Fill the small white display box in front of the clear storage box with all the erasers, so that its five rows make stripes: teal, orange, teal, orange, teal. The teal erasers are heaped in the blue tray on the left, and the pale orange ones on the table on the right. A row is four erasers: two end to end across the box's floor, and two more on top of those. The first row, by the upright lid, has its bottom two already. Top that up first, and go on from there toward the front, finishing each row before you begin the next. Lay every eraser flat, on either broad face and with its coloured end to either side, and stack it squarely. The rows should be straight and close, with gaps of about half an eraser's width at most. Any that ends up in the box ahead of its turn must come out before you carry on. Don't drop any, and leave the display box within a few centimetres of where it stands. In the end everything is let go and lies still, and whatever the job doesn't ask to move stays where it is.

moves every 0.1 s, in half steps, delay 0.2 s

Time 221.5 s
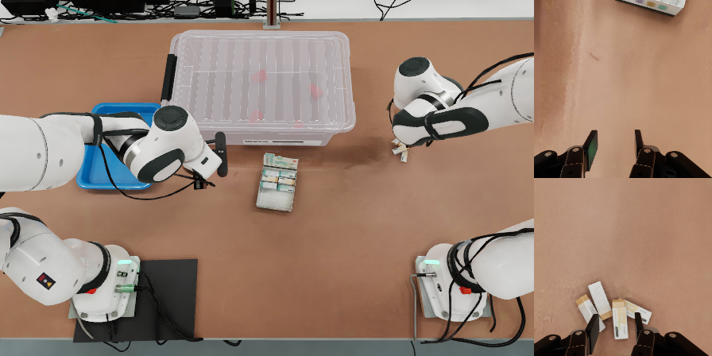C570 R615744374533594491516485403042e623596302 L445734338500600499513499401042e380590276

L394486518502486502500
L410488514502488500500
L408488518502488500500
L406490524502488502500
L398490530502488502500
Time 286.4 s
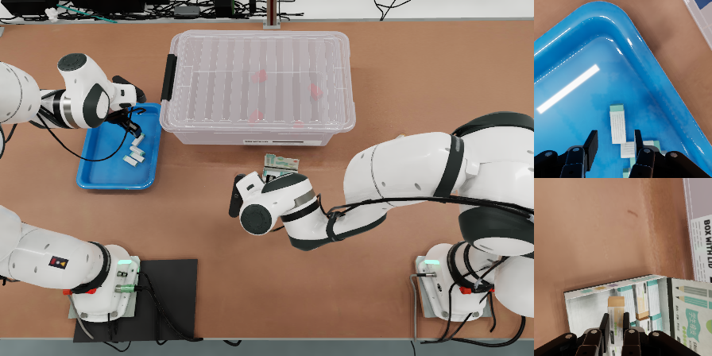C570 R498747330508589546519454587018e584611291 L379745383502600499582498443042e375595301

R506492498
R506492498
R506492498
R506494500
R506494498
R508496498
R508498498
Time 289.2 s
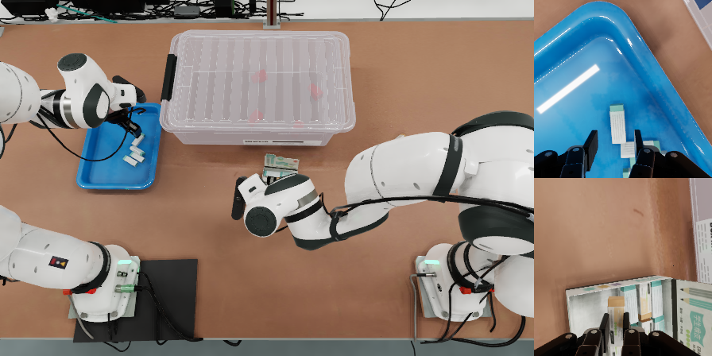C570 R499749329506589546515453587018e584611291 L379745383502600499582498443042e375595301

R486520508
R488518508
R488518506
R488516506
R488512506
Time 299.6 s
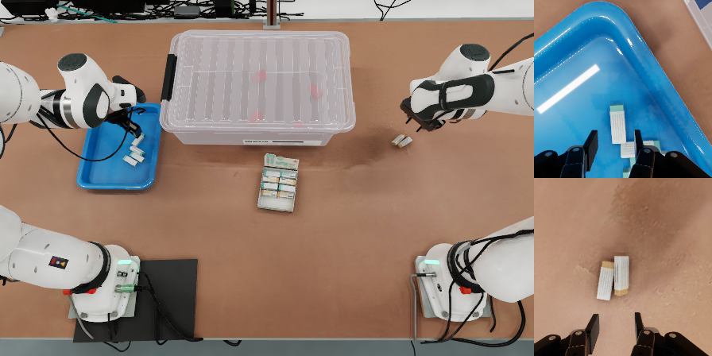C570 R624745388500600499432501573042e625597305 L379745383502600499582498443042e375595301

R492504512500496506500
R490502512500496506500
R490502510500496506500
R494502510
R496502506
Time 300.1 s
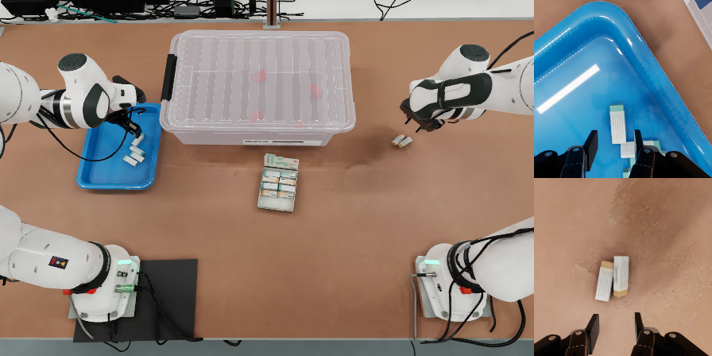C570 R623746389499600499431500573042e624597306 L379745383502600499582498443042e375595301

hold
hold
hold
hold
hold
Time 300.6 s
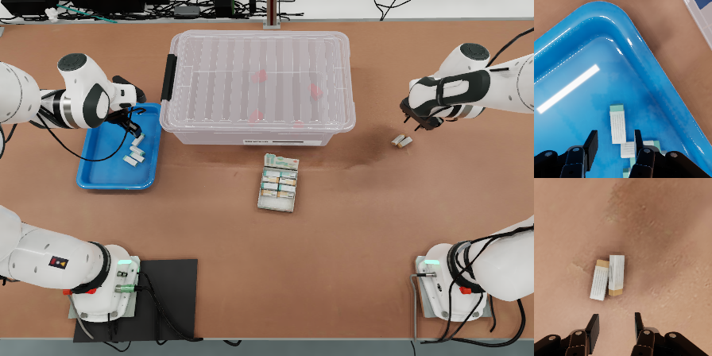C570 R623746390498600499430499571042e624598307 L379745383502600499582498443042e375595301

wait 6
R498510502500506498460
R498524502500514496460
R498534504500514496462
R498542504502514494478
R498542508502510494494
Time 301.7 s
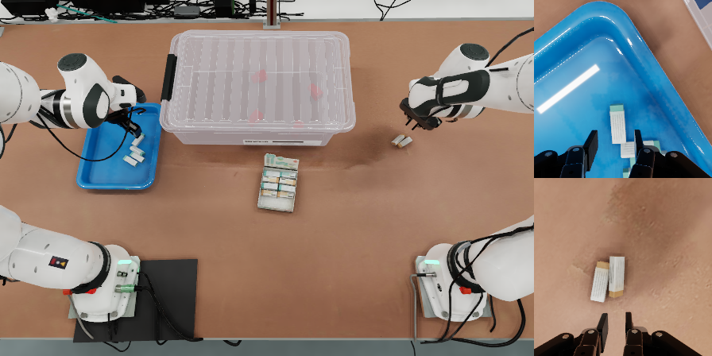C570 R623747389497600498431500573015e624598307 L379745383502600499582498443042e375595301

R498538510504508494500
R498534510504506496500
R498530512504506496500
R498528510504506498499
R498528508504506498499
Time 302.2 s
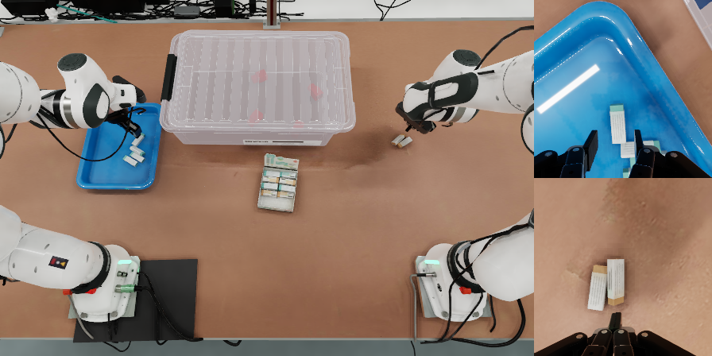C570 R622752389499600498434501575001e621601311 L379745383502600499582498443042e375595301

R494522502504504498499
R488518496
R482512492
R480510488
R478508482504504498499
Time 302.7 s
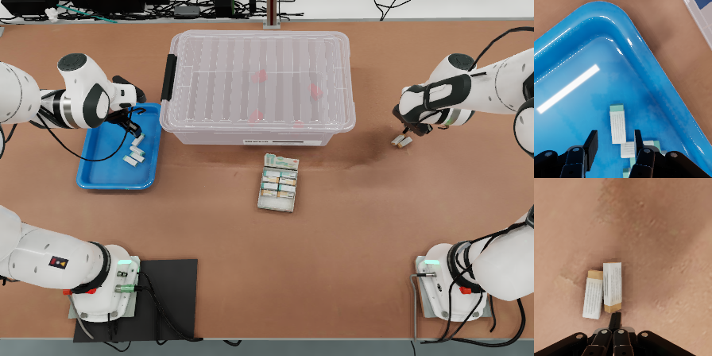C570 R621755388499600497434501575001e620602313 L379745383502600499582498443042e375595301

R478508478504506496499
R476506474504506496499
R474504474504506496499
R476502472504504498499
R476502466
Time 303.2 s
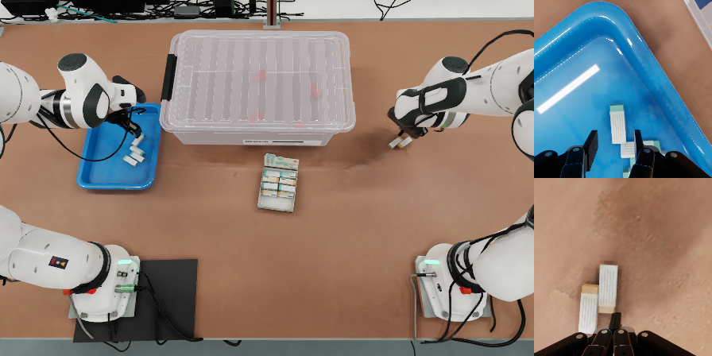C570 R617756387499600498434501575001e619602312 L379745383502600499582498443042e375595301

R474502460
R472500456
R478490462
R488478468
R494462472
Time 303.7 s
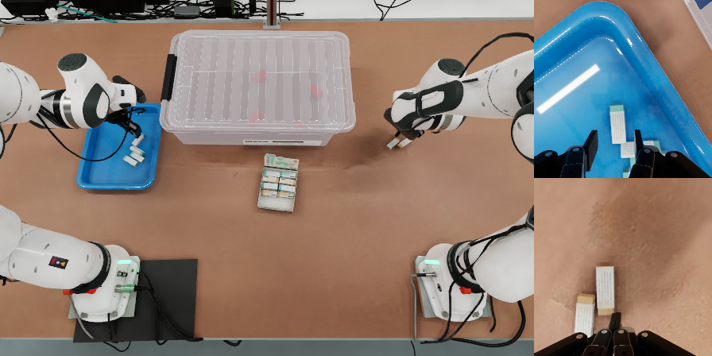C570 R614756386499600498434500575001e618601311 L379745383502600499582498443042e375595301

R498446476
R492442468502504498540
R484446460502504498540
R484460460502502498539
R482474458502502498526
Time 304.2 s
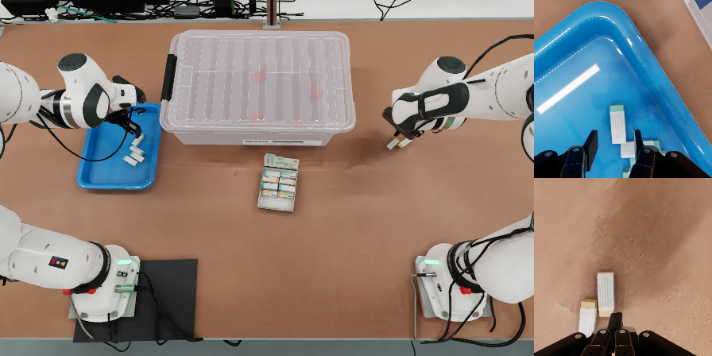C570 R612751384499600498435501576010e620599308 L379745383502600499582498443042e375595301

R484482458502502498513
R490486464
R490488466
R490486470
R490486470
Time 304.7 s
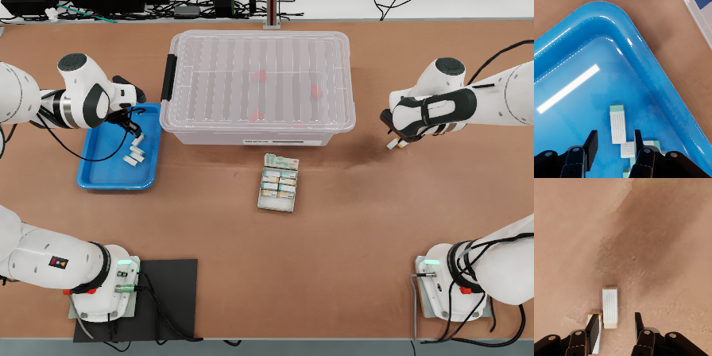C570 R608748380499600498435501576042e621597303 L379745383502600499582498443042e375595301

R488484470
R488484470
R490486472
R494486478
R498488482
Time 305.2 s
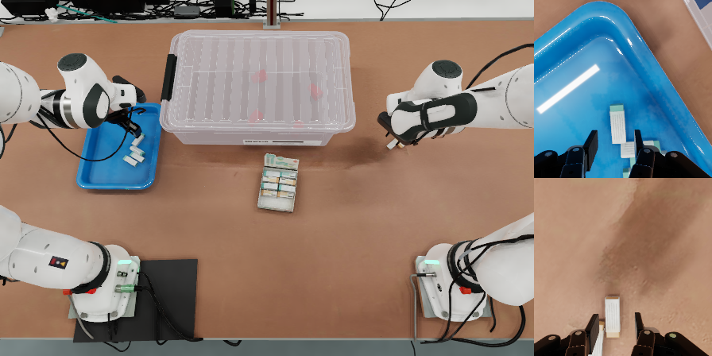C570 R605748377499600498435501576042e621596301 L379745383502600499582498443042e375595301

R500488484
R500488484
R500488484
R500488486
R500490492
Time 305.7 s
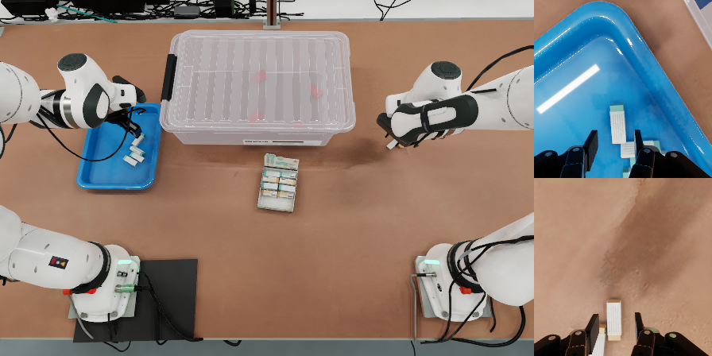C570 R605748376499600498435501576042e622595300 L379745383502600499582498443042e375595301

R502494496
hold
R502502504
R502504506
R500506506
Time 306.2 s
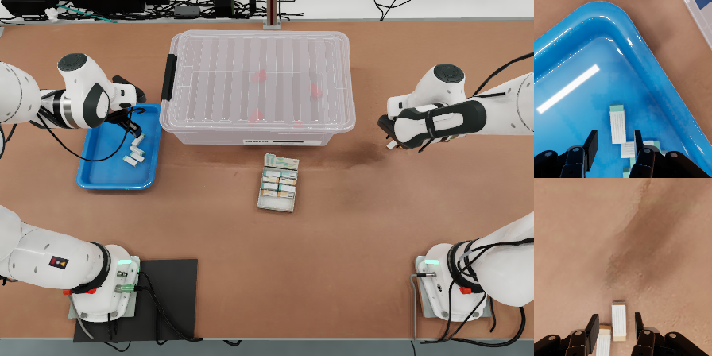C570 R605746374499600499435500576042e624594298 L379745383502600499582498443042e375595301

R500506506
R500506504
R500506504
R500506504
R500506504
R506516510500496500500
R512528518500490500500
R514536518502490500500
R514542516500494500500
R508540514
R502538510500500500500
R498526510
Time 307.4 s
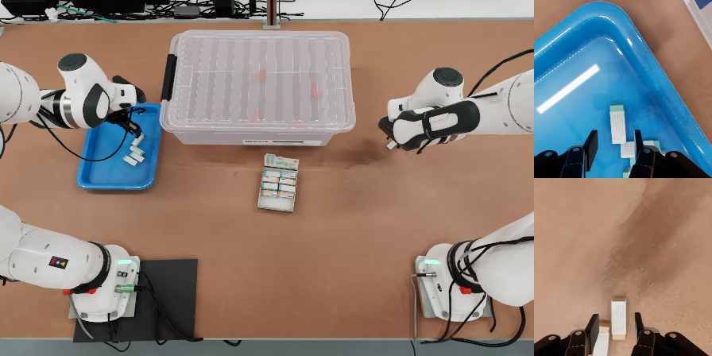C570 R607750375500600501434500575042e622596300 L379745383502600499582498443042e375595301

R496522508
R496518506500502502500
R496518506
R498520506498504502500
R498522502
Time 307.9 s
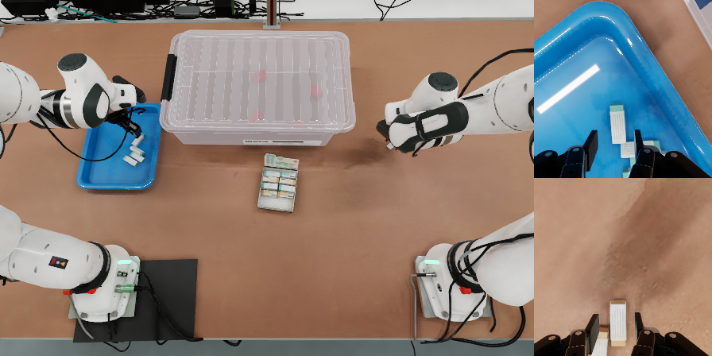C570 R607754376502600502434500575042e619598304 L379745383502600499582498443042e375595301

R500522500496504500500
R498516502
R498512504
R496508504
R494506504
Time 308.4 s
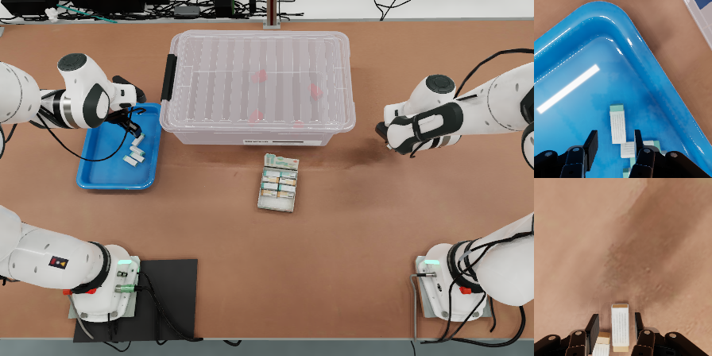C570 R608756375502600501435501576042e617599306 L379745383502600499582498443042e375595301

R494506504
R494506504
R496506502
R498504502
hold
hold
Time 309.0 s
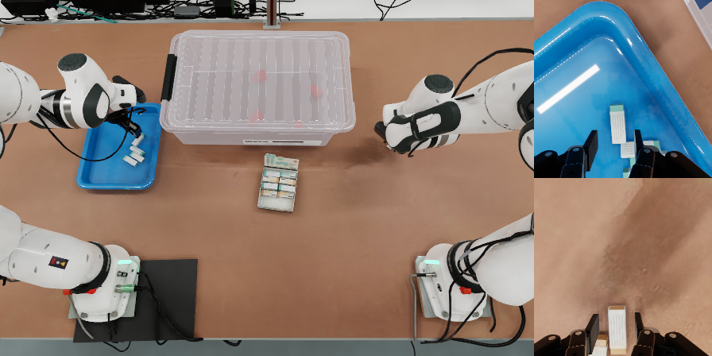C570 R607757376502600500436501577042e617599306 L379745383502600499582498443042e375595301

hold
hold
hold
hold
hold
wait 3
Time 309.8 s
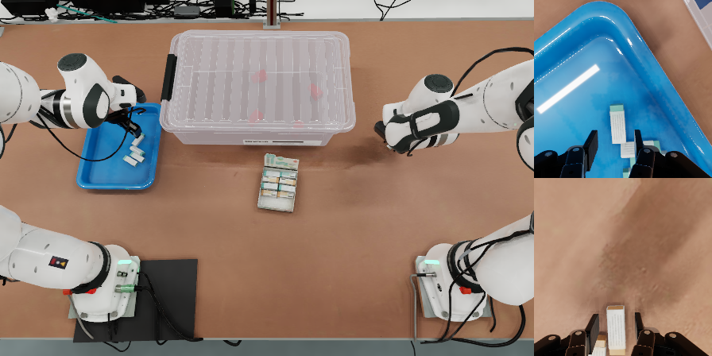C570 R607757376502600500436501577042e617600307 L379745383502600499582498443042e375595301

hold
R500498500500500500460
R500498500500500500460
R500498500500500500461
R500498500500500500477
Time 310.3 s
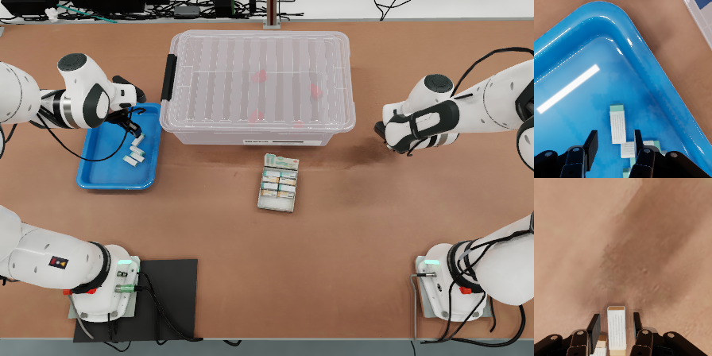C570 R607757376502600500436501576031e617600307 L379745383502600499582498443042e375595301

R500498500500500500482
R500498500500500500482
R500472498500500500482
R500448498
R490412474502502500490
R478382448502506500490
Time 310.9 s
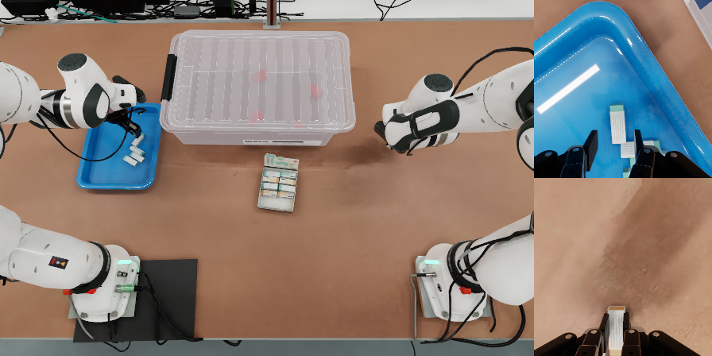C570 R607757376502600499435502576018e618599306 L379745383502600499582498443042e375595301

R462398420502512502490
R454424396504516504490
R456456384504516504490
R470480402502514502490
R466488408502514500490
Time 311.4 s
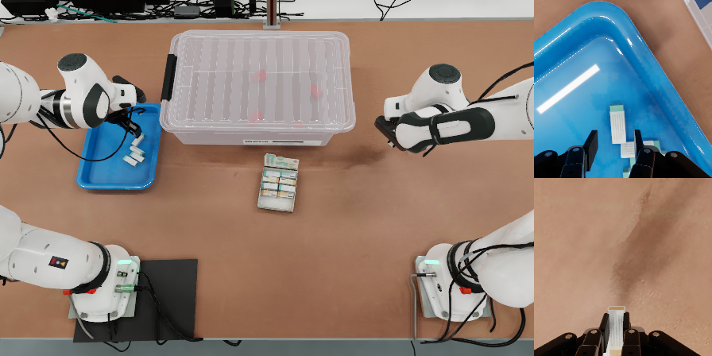C570 R602742369502600499438502579018e627592293 L379745383502600499582498443042e375595301

R460490414502514500490
R450488412504516500490
R456488424504514500490
R448486430504514500490
R440484436506514500490
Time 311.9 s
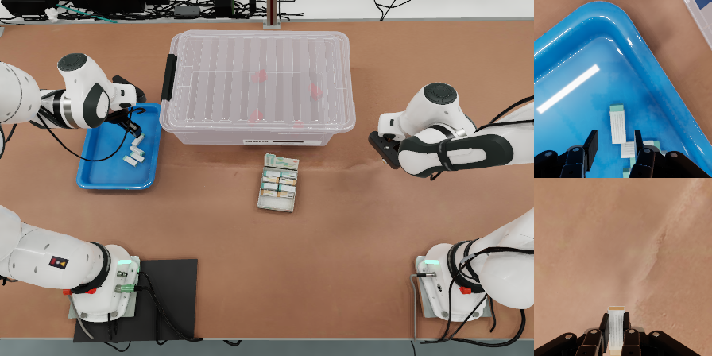C570 R594741353501600498445502583018e632590284 L379745383502600499582498443042e375595301

R430486434506516500490
R440488444504514500490
R436490448506514502490
R430490454506516502490
R418490454506518502490
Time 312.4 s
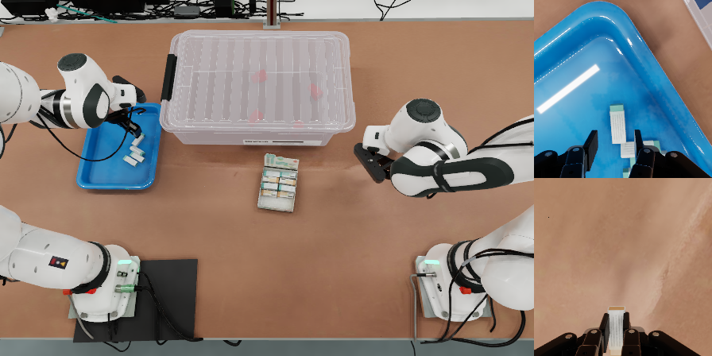C570 R583739343501600499451501587018e632590280 L379745383502600499582498443042e375595301

R426490462506516504490
R418492470508516504490
R414494478508518504490
R404498480508520504490
R416502484506516504490
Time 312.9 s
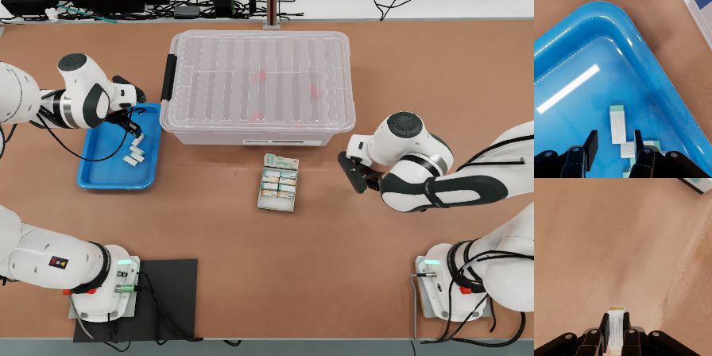C570 R570738336501600502457499590018e630589278 L379745383502600499582498443042e375595301

R410510486506516502490
R406514490506518502490
R396516490506518502490
R410518494506514500490
R408520496508514500490
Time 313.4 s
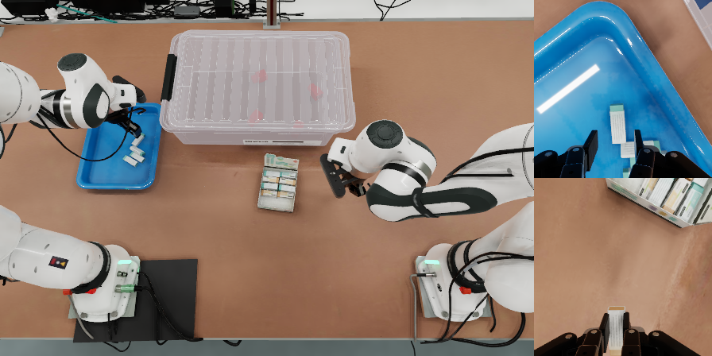C570 R556736333499600505466495594018e625590279 L379745383502600499582498443042e375595301

R406520496508516500490
R396518496510518500490
R418516496508514500490
R414518496508516500490
R412520496508518500490
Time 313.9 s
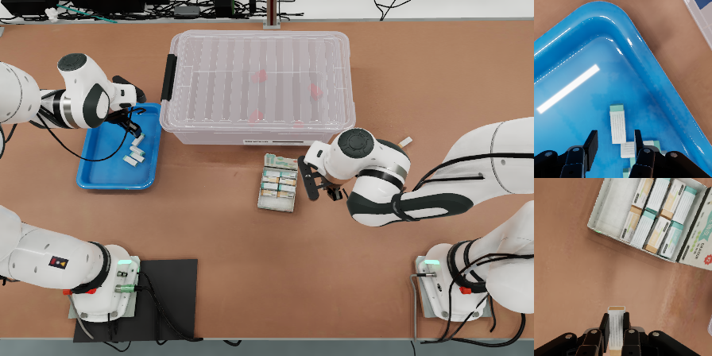C570 R540736331498600509474491596018e617592283 L379745383502600499582498443042e375595301

R422518496508516500490
R414520494508518500490
R412522492510522500490
R410524494512526502490
R412526494512526502490
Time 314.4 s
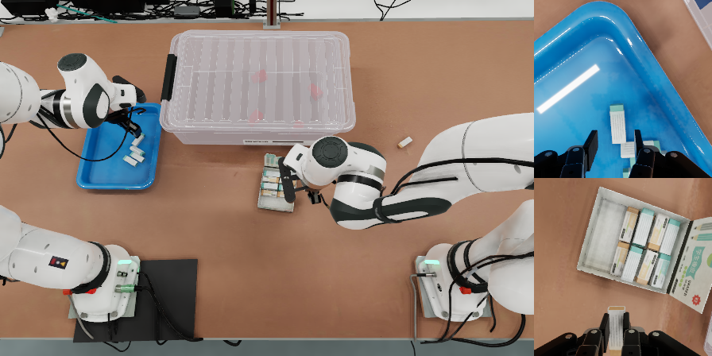C570 R527736330498599513483487598018e609595286 L379745383502600499582498443042e375595301

R420530496512526504490
R430530500512526504490
R450528502510520502490
R458526504512518502490
R464526504512518502490
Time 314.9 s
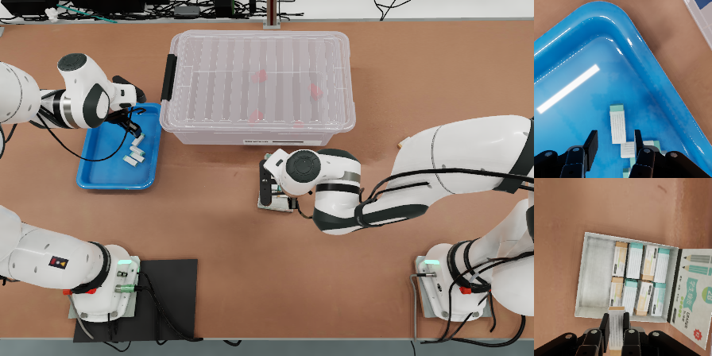C570 R513738328498598518498482598018e601599288 L379745383502600499582498443042e375595301

R468522504512516502490
R472524502510516504490
R474526502510516504490
R474528504510518504490
R478526502508514504490
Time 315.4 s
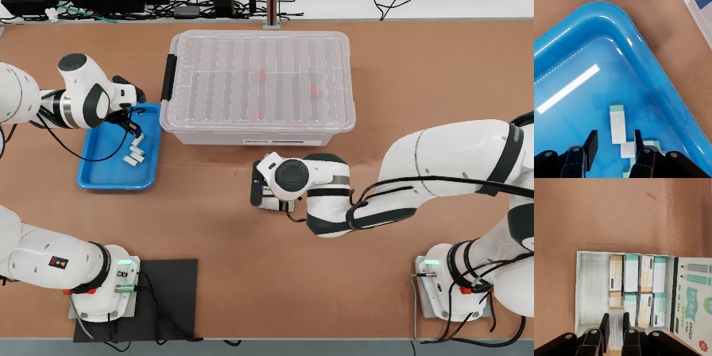C570 R509740328498597523508478597018e596601288 L379745383502600499582498443042e375595301

R480528502508510504490
R482530502506510504490
R484528502506508504490
R484524502506506504490
R484520502506504504490
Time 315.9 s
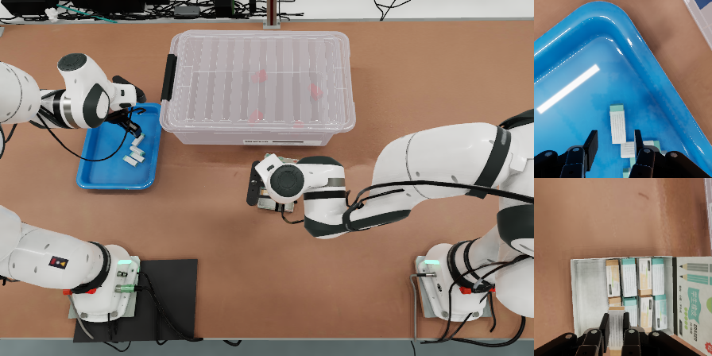C570 R507743329499597525515476596018e594603288 L379745383502600499582498443042e375595301

R484518500506502504490
R484516498
R486516498
R488514498
R490512498
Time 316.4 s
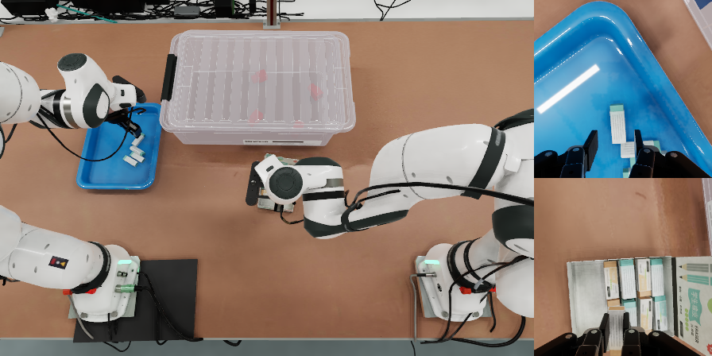C570 R507744329499596526517474595018e593603289 L379745383502600499582498443042e375595301

R494506502
hold
hold
R502496500
R502496498
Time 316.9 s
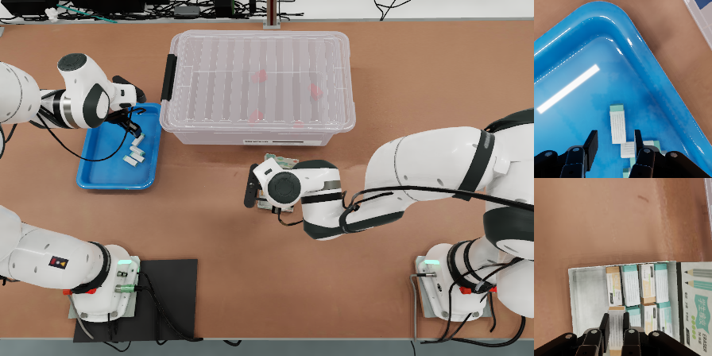C570 R505746329498596528517473595018e591605289 L379745383502600499582498443042e375595301

R504496498
R504496498
R504496498
R504496498
R504496498
R504496498
R504504498500498500490
R504510500500494498490
R504516500498494498490
R504522500498492498490
R502528500498490498490
R502534500498488498490
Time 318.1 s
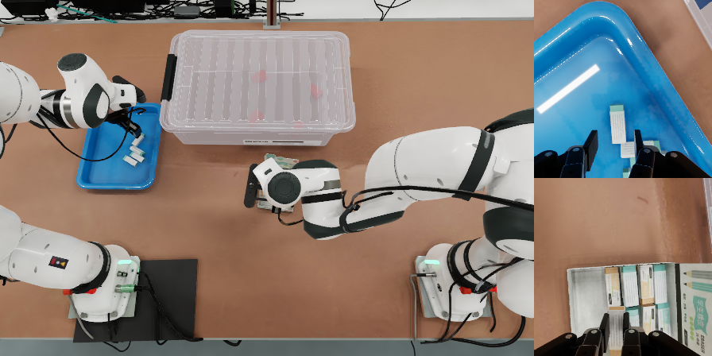C570 R505746329498596528516472595018e590605289 L379745383502600499582498443042e375595301

R504536502498490498490
R504536504498490498490
R508530506498494496490
R512526506498494494490
R514520506498496494490
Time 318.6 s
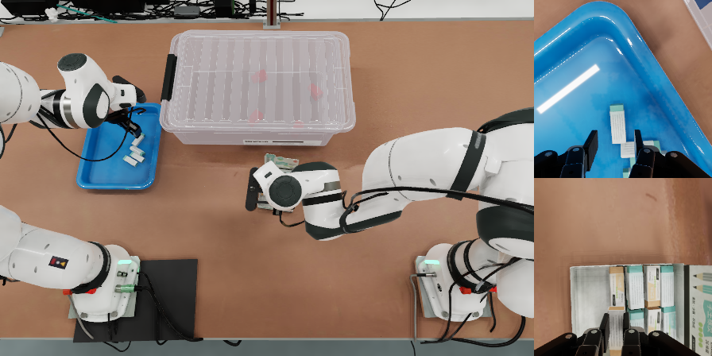C570 R505750329498596528513472595018e589606289 L379745383502600499582498443042e375595301

R516516506498496492490
R516514508498498492490
R518514506498498492490
R516512506498498492490
R516512504496500492490
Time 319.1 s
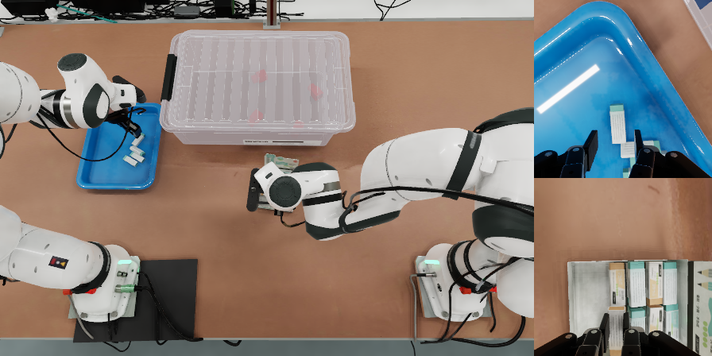C570 R507751329499596528513472595018e588607290 L379745383502600499582498443042e375595301

R514512502496500494490
R512512502496498494490
R510510500496498494490
R510510500496498494490
R508510500496498496490
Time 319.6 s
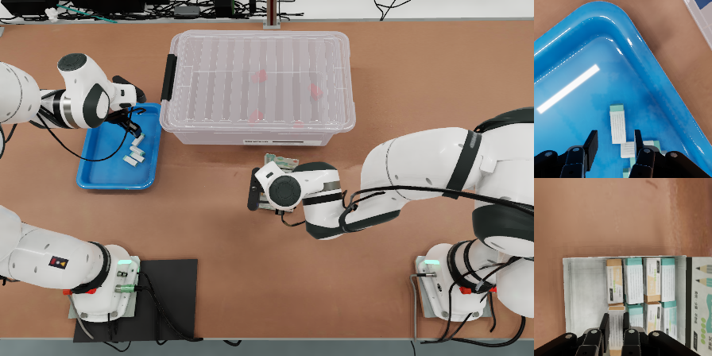C570 R508751329501596528513472595018e588607290 L379745383502600499582498443042e375595301

R508510500496498496490
R506510498
R504508496
R502506496
R500502496
hold
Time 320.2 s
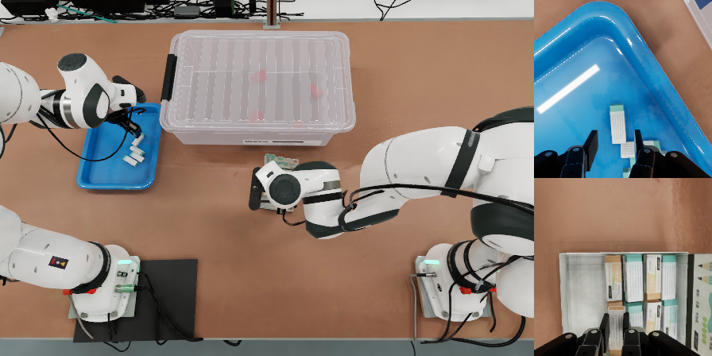C570 R509753330502596527511473596018e588607290 L379745383502600499582498443042e375595301

hold
hold
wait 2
R498500500500500500514
R498500500
hold
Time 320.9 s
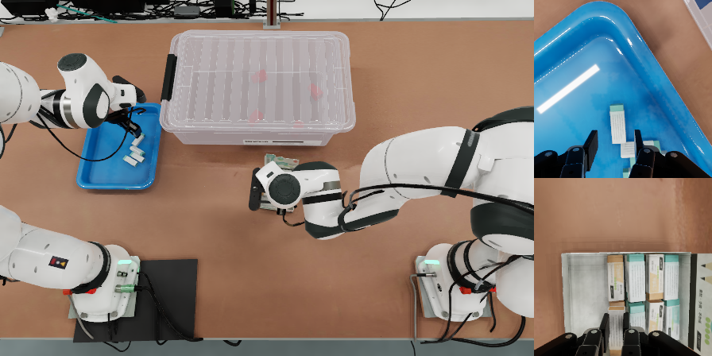C570 R509753329502596527511473596018e588607291 L379745383502600499582498443042e375595301

R498500502500500500495
R496488498500500500490
R496476496500500500491
R498444494
R502414494496498500500
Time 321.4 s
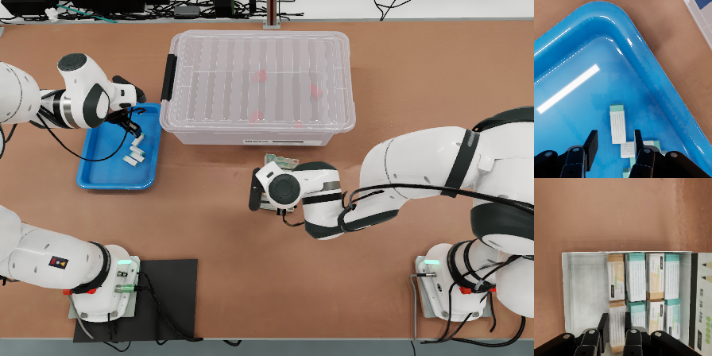C570 R509753329503596526512474596021e589607290 L379745383502600499582498443042e375595301

R536410500492496502500
R568418506488492502500
R598436512484490502500
R592458506488492502500
R594468504488492502500
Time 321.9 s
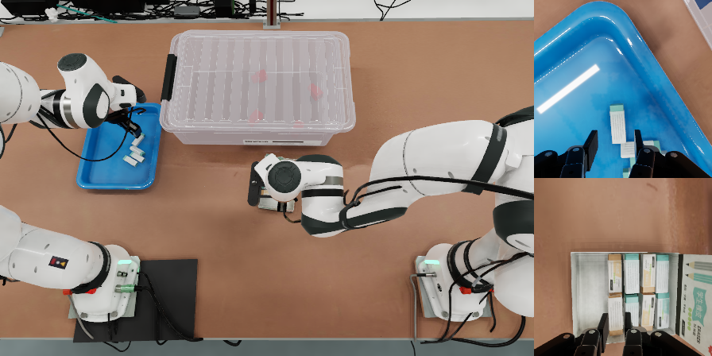C570 R510743329503598521509479597021e594603290 L379745383502600499582498443042e375595301

R594472500488490504500
R600472500486488506500
R584474502490490506500
R588470506490490506500
R590470504490490506500
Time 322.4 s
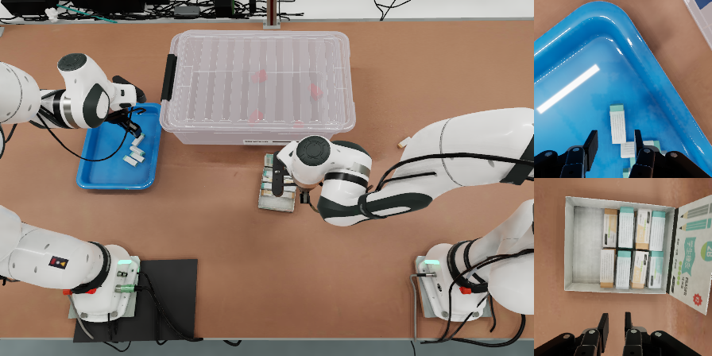C570 R526740331503599510503490599021e605597289 L379745383502600499582498443042e375595301

R598470504488488508500
R584472504492492506500
R590472510496492506520
R594472512498492504520
R604472514500490504519
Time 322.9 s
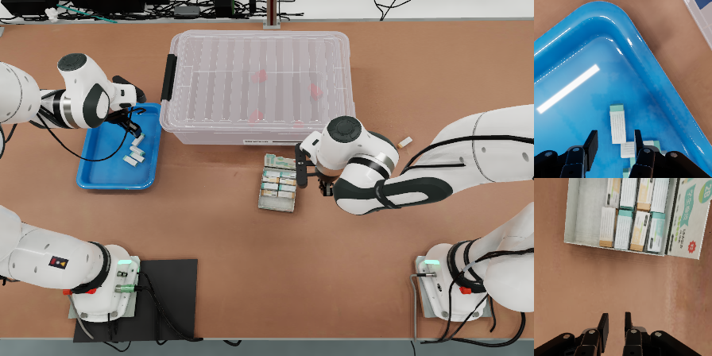C570 R541738334501600500497500600022e614593286 L379745383502600499582498443042e375595301

R590474512502492502505
R592474516502492502500
R592476518502490502500
R600478522502490504500
R584480518502492504500
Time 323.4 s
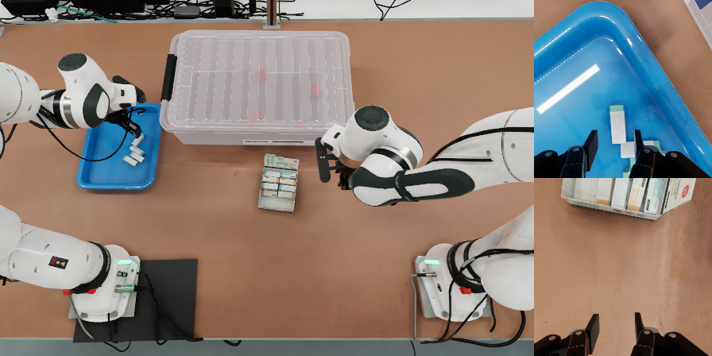C570 R555736337501600498491502600042e621591283 L379745383502600499582498443042e375595301

R586480522504492504500
R586482524504490504500
R592484530504490504500
R578484526504492502500
R578488530506492502500
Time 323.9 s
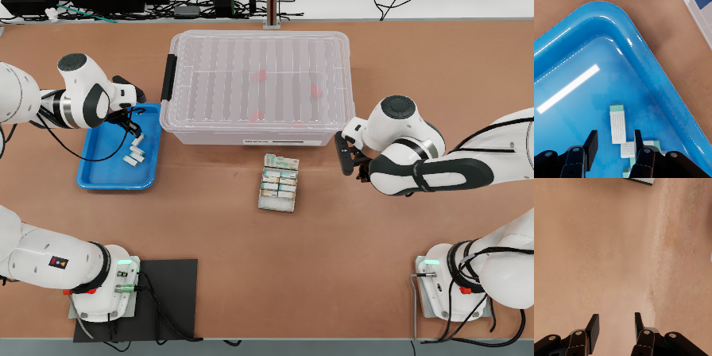C570 R570736343501600497484503599042e627590281 L379745383502600499582498443042e375595301

R580490536506490502500
R588492542506486502500
R576490536506488502500
R576492542508488502500
R574496544508488502500
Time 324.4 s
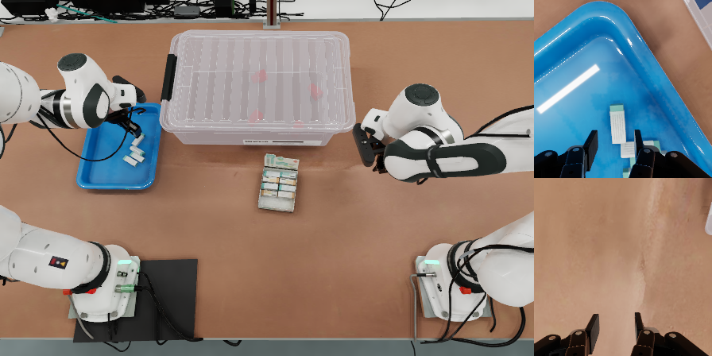C570 R583736350500600496478504598042e630590281 L379745383502600499582498443042e375595301

R570498544508488502500
R568500546506488500500
R566504546506486500500
R568510554506482500500
R574514566506480500500
